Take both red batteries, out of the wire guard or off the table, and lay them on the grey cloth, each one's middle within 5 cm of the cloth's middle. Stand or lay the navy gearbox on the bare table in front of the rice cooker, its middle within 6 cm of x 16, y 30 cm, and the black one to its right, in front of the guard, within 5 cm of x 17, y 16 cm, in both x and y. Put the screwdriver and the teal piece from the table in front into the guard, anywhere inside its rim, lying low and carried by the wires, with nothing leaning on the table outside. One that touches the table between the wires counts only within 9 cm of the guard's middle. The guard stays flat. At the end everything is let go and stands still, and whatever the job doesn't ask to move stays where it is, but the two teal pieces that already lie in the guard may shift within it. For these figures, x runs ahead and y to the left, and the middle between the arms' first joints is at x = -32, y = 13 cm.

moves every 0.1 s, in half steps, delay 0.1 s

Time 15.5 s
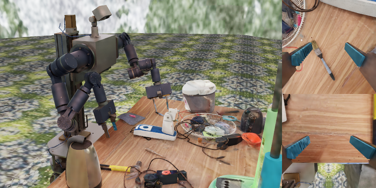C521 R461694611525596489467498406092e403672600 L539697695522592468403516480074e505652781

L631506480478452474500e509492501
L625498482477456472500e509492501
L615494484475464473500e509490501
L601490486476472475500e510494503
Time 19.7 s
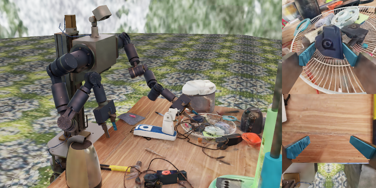C521 R461694611525596489467498406092e403672600 L589704686575553461443523421058e505652782

L466452540e480572550
L461448557e474570550
L459438562
L466454553
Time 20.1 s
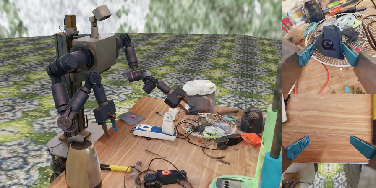C521 R461694611525596489467498406092e403672600 L581691697575553461443523421058e502664791

L474468539
L488482519
L498498505
hold
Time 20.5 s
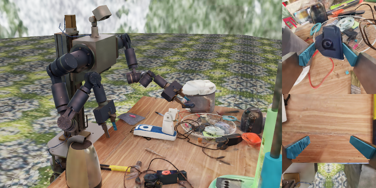C521 R461694611525596489467498406092e403672600 L578687702575553462444522420058e501669796

hold
L495506510499498503490e495506504
L480524537496490508490e484522521
L460544572495484515490e469542539
L442560598492480520490e455556557
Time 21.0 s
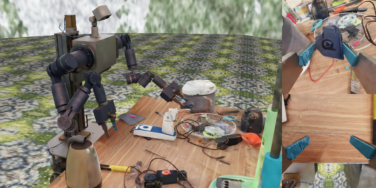C521 R461694611525596489467498406092e403672600 L575691708575556464447518417058e498672799

L427568614491474522490e444558567
L421566622492474524490e438554569
L423558615494478524490e439544567
L434544594494482519490e451530554
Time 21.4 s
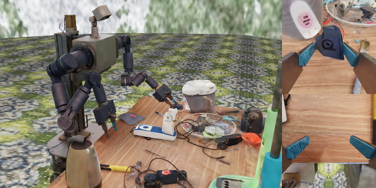C521 R461694611525596489467498406092e403672600 L558705735569568474463503407058e487683812

L457530558498488513490e469518532
L484512521499496504490e489506510
L497502503
hold
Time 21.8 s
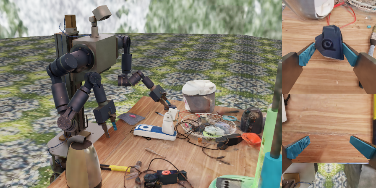C521 R461694611525596489467498406092e403672600 L552709743566571477468500405058e481686818

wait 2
L503500501
L503504501
L500504500e473504484
L500504500503498501490e465504479
L500506500
